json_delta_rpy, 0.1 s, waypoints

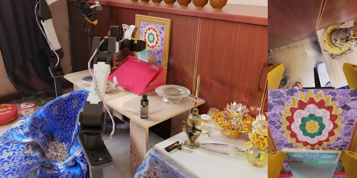R 429 76 236, 97 24 -4, 24 -97 -2, 87. L 279 502 300, 45 -3 -89, -1 -100 3, 94. Camera -177 -1232 560, 37 85 -39, 92 -40 0

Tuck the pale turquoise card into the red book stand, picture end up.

{"right": {"position": {"x": 17.8, "y": 1.1, "z": -58.8}, "rotation": {"roll": -2.0, "pitch": 4.7, "yaw": 0.4}, "grip": 0.80}, "left": {"position": {"x": 0.0, "y": 0.0, "z": 0.1}}}
